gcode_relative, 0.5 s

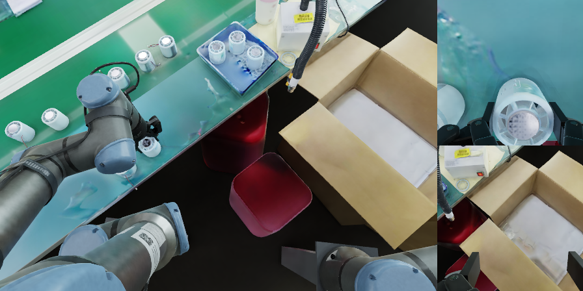R 379 -369 425, 48 -1 -88, 0 -100 1, 87. L 311 294 42, 0 0 -100, 70 -72 0, 57. Camera 69 2 763, 33 9 -94, 11 -99 -6

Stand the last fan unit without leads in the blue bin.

T1 G91 G1 X0.0 Y0.0 Z0.0 A0.0 B0.0 C0.0 S87.5
T2 G91 G1 X25.4 Y-24.6 Z46.4 A-0.1 B0.3 C0.0 S16.3
